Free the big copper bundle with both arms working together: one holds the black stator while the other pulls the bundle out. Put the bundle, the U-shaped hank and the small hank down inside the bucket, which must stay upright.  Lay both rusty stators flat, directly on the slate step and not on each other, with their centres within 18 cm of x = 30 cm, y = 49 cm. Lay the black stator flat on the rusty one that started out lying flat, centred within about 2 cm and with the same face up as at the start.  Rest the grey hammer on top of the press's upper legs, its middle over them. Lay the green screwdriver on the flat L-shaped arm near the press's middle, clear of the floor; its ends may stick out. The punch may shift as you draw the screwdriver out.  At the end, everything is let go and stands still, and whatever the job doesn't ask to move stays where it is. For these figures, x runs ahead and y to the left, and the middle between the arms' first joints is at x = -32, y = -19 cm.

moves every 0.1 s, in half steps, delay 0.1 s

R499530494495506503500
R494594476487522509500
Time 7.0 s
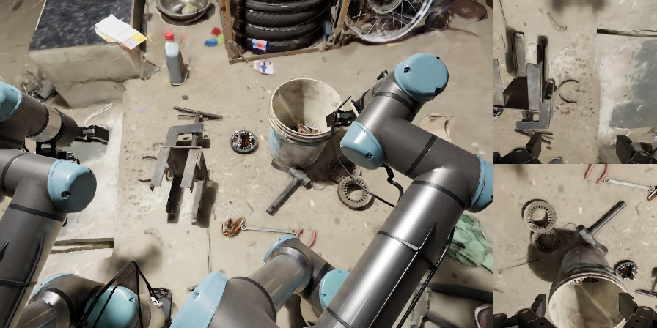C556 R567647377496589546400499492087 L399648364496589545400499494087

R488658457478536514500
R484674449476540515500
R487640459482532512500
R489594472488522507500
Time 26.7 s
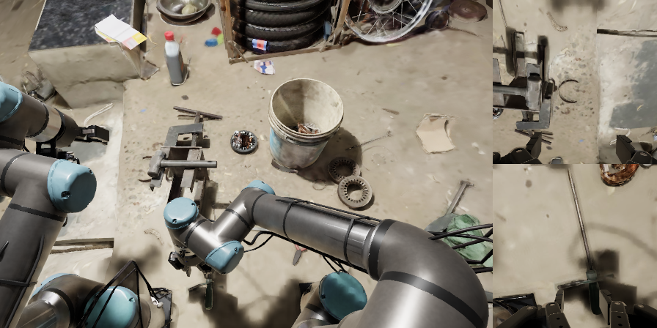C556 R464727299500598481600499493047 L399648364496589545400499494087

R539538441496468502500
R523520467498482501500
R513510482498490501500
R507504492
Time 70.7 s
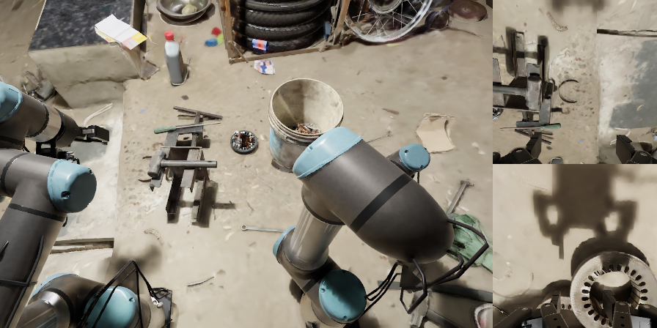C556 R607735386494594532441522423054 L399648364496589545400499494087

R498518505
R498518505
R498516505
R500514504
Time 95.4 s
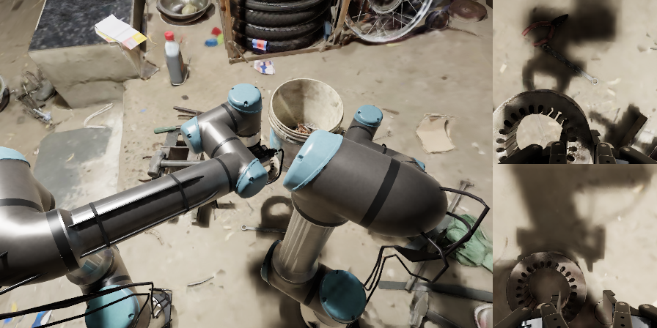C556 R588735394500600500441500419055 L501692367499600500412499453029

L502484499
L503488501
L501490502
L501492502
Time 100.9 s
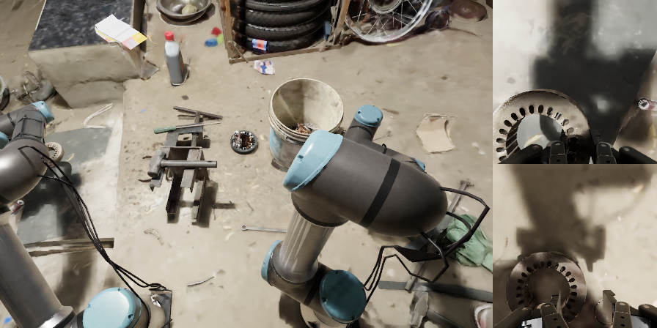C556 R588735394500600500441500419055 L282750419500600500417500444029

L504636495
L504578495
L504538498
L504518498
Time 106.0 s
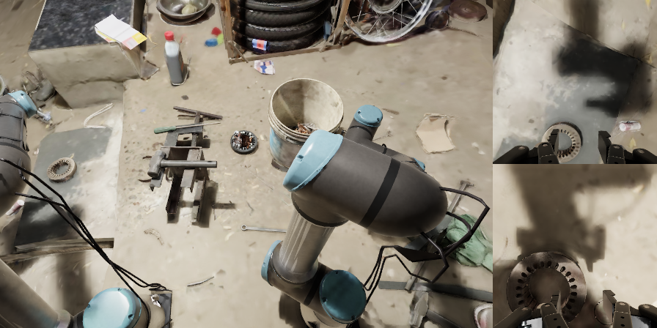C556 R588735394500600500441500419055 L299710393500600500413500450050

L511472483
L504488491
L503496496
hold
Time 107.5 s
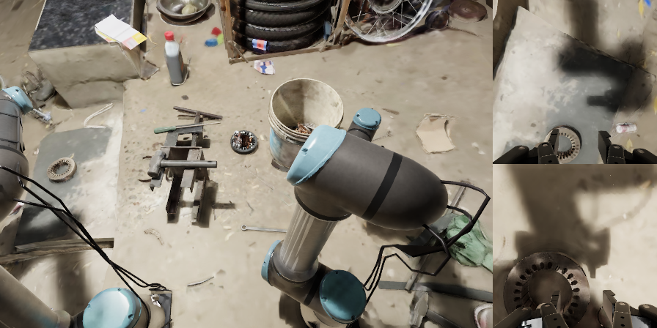C556 R589739395500600500441500419055 L300705389500600500413499451050

R500524500
R500522500
R500520500
R500518500
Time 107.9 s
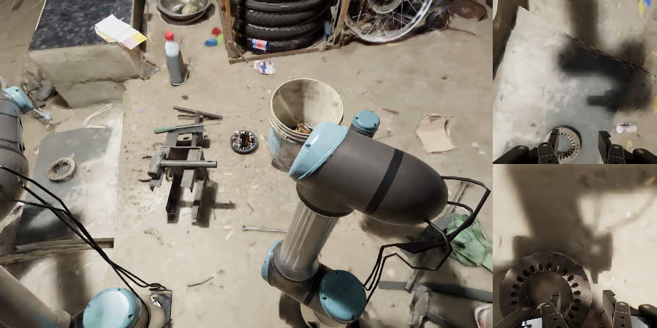C556 R589742395500600500441500419055 L300705389500600500413499451050

R500516500
R499514498
R499514498
R499514498
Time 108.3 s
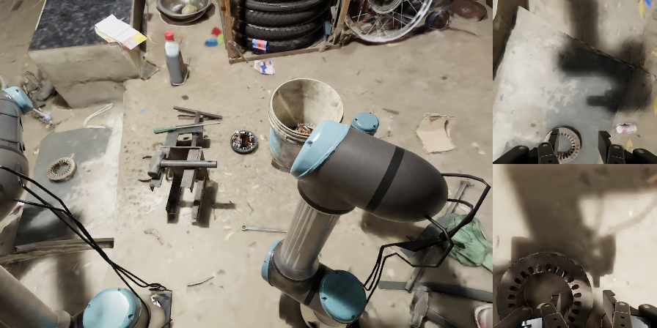C556 R589744395500600500441500419055 L300705389500600500413499451050

R499512498
R500512500
R500512500
R500510500
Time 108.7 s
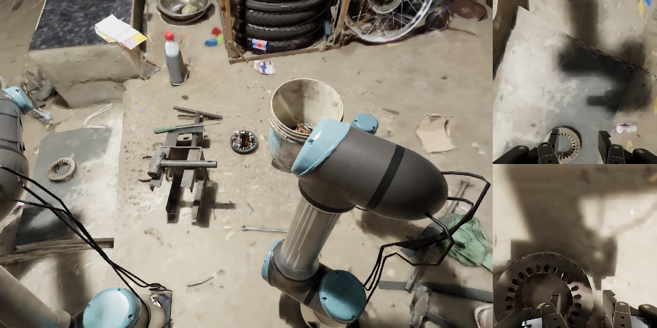C556 R589745395500600500441500419055 L300705389500600500413499451050

R499510498
R499508498
R499510498
R499510498
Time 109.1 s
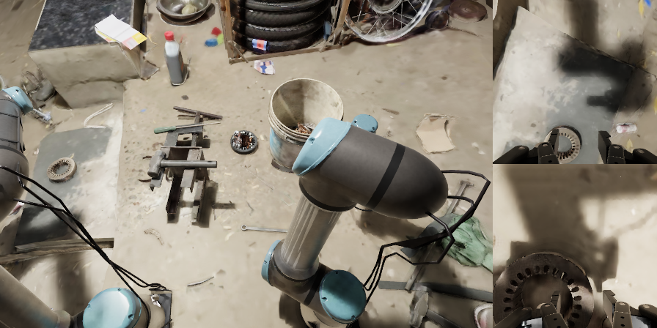C556 R589746395500600500441500419055 L300705389500600500413500451050

R500510500
R500510500
R500510500
R500506500500500500460
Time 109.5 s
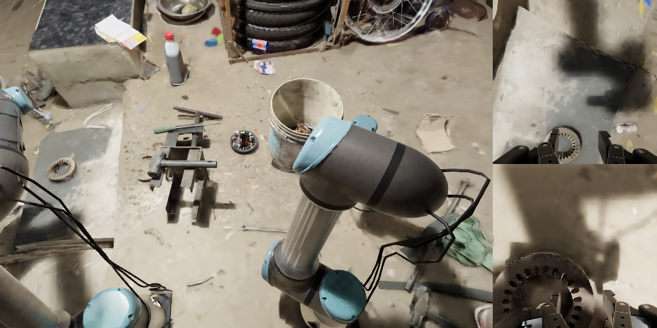C556 R589747395500600500441500419055 L300705389500600500413500451050

R499504498500500500460
R499502498500500500460
hold
R499502498500500500460
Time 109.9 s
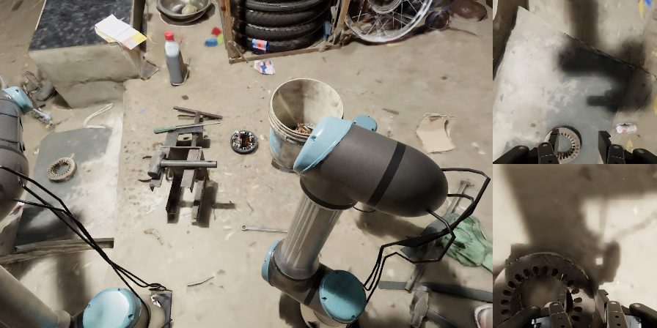C556 R589747395500600500441500419034 L300705389500600500413500451050

R500502500500500500474
R500502500500500500475
R500502500500500500475
R499476498
R500452496
R491426466
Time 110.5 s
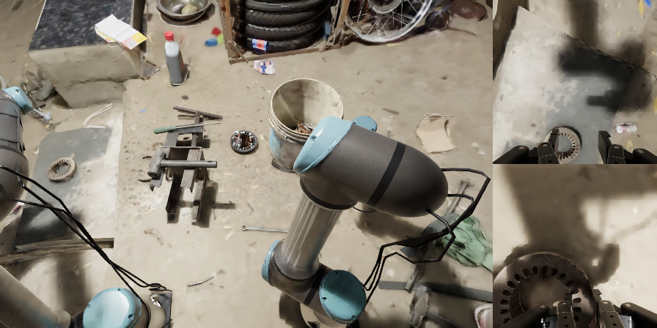C556 R588747395500600500441500419026 L300705389500600500413500451050

R486402440
R478396408
R470398380
R467400368
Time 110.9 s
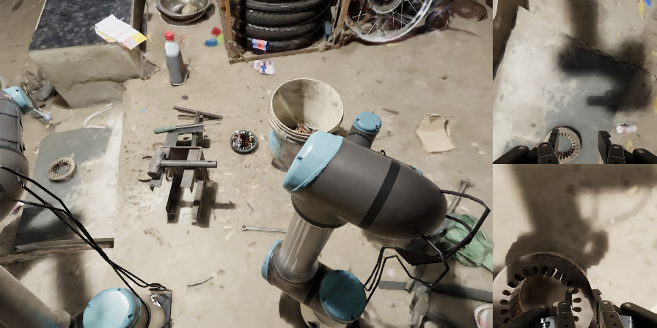C556 R587737388500600500441500419026 L300705389500600500413500451050

R464404361
R468414372
R471424386
R480448420
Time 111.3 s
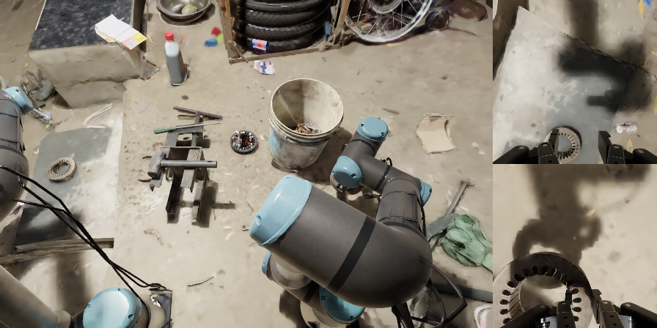C556 R583725372500600500441500419026 L300705389500600500413500451050

R486466449
R492482472
R498490488
R500494496
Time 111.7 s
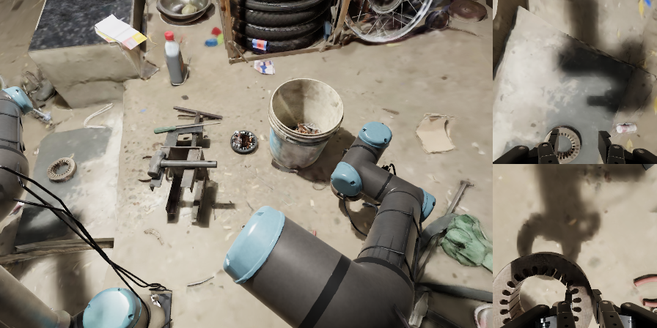C556 R581720364500600500441500419026 L300705389500600500413500451050

hold
hold
R493498504
R473496510
R442494520
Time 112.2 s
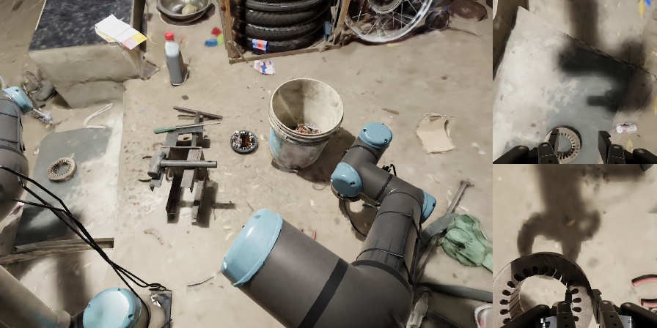C556 R580720364500600500441500419026 L300705389500600500413500451050

R404492529
R364490534
R328488531
R297488523
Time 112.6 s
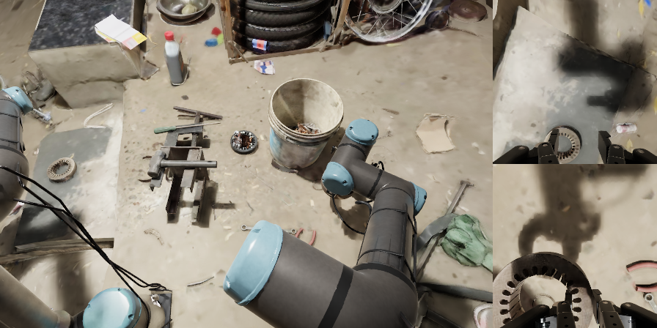C556 R570719367500600500441500419026 L300705389500600500413500451050

R276486509
R262486492
R258486473
R267486455
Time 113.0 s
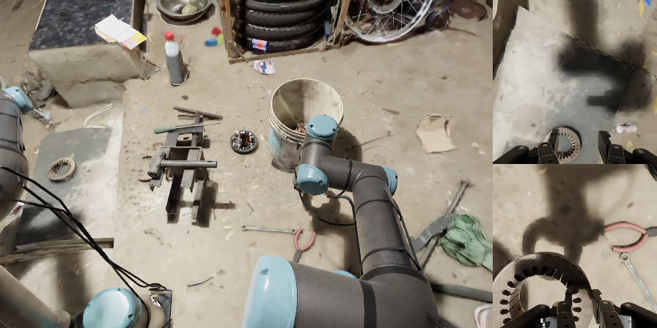C556 R544718368500600500441500419026 L300705389500600500413500451050

R283486442
R308488435
R343490437
R386492448
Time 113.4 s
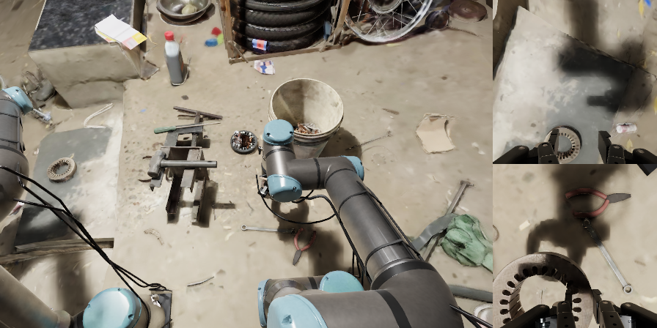C556 R518716362500600500441500419026 L300705389500600500413500451050

R426494465
R458496482
R479498491
R489498497
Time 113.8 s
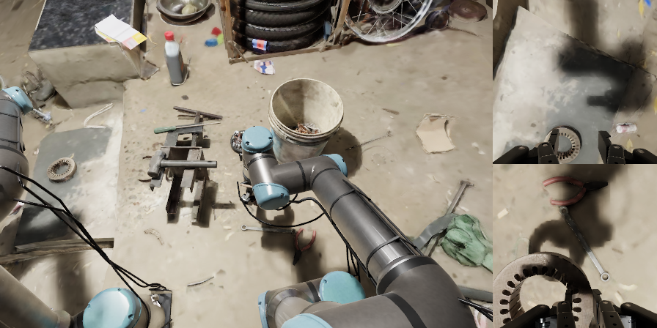C556 R507715357500600500441500419026 L300705389500600500413500451050

R496500500
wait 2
R486506496
R454526477
R407552445
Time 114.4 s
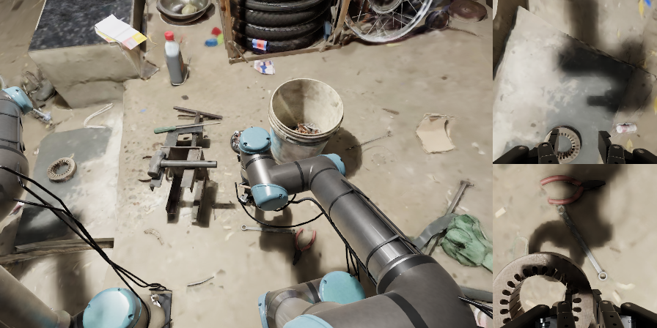C556 R505716357500600500441500419026 L300705389500600500413500451050

R363584401
R332608356
R362590374
R363598347
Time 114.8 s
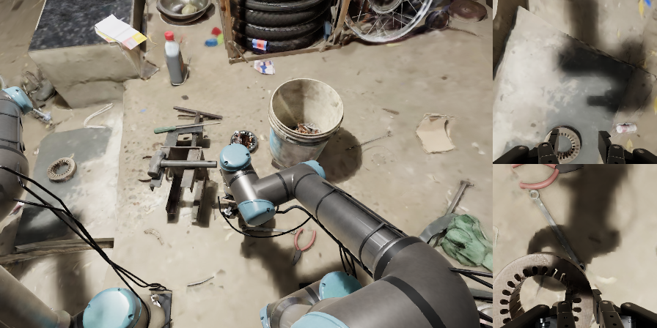C556 R491724347500600500441500419026 L300705389500600500413500451050

R376598333
R391596327
R416580348
R446556391
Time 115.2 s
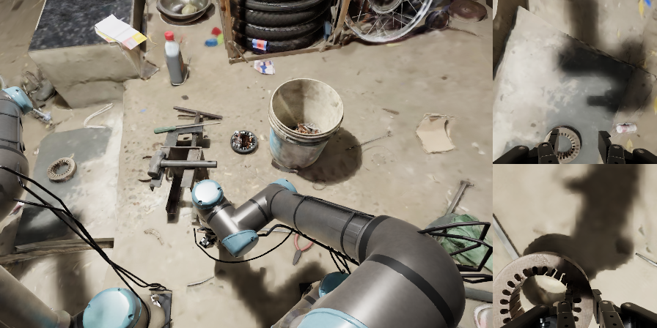C556 R475735328500600500441500419026 L300705389500600500413500451050

R470534432
R486518465
R493510483
R499504494
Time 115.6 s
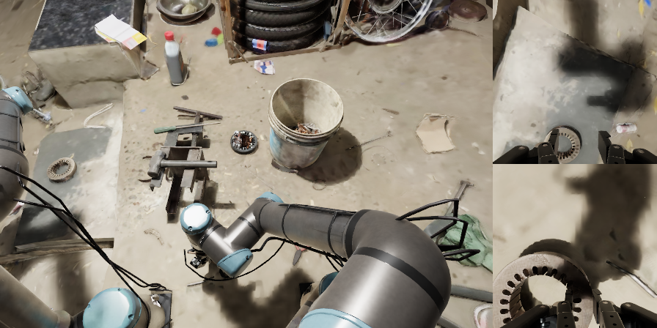C556 R470741318500600500441500419026 L300705389500600500413500451050

hold
R503498505
R504496507
R504496507
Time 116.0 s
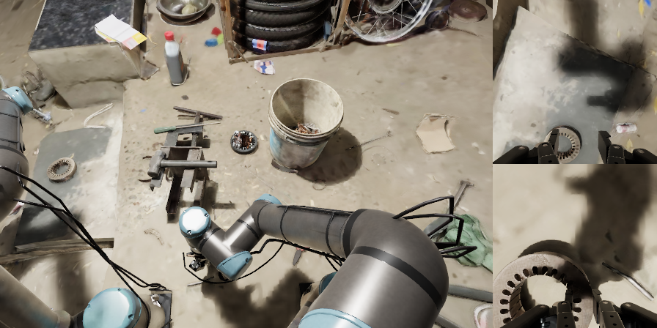C556 R470741317500600500441500419026 L300705389500600500413500451050

R504496507
R504498507
R504500507
R501502506
R500504504
R500506504
R501508502
R501508502
R501508502
R501506502
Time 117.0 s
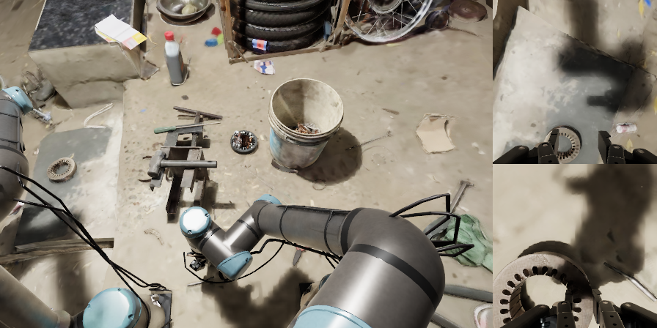C556 R470742317500600500441500419026 L300705389500600500413500451050

R502506504
R502506504
R502506504
R503508505
